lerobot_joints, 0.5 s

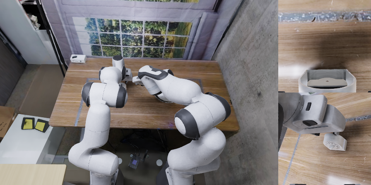R joints 1 4 25 -132 73 154 2, 521 18 268, 30 63 -72, 20 -78 -59, 35. L joints -16 38 11 -100 -10 138 46, 664 176 104, 1 0 -100, -2 -100 0, 77. Camera -187 32 1217, 56 -1 -83, 0 -100 1
{"right_j1.pos": 1.0, "right_j2.pos": 3.5, "right_j3.pos": 25.1, "right_j4.pos": -132.1, "right_j5.pos": 72.7, "right_j6.pos": 154.2, "right_j7.pos": 2.0, "right_grip.pos": 45, "left_j1.pos": -16.2, "left_j2.pos": 38.0, "left_j3.pos": 11.1, "left_j4.pos": -99.9, "left_j5.pos": -9.7, "left_j6.pos": 137.7, "left_j7.pos": 45.7, "left_grip.pos": 98}

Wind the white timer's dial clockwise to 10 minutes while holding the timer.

{"right_j1.pos": 1.0, "right_j2.pos": 3.5, "right_j3.pos": 25.1, "right_j4.pos": -132.1, "right_j5.pos": 72.7, "right_j6.pos": 154.2, "right_j7.pos": 2.0, "right_grip.pos": 46, "left_j1.pos": -17.1, "left_j2.pos": 32.5, "left_j3.pos": 11.7, "left_j4.pos": -102.3, "left_j5.pos": -8.7, "left_j6.pos": 134.0, "left_j7.pos": 44.3, "left_grip.pos": 100}
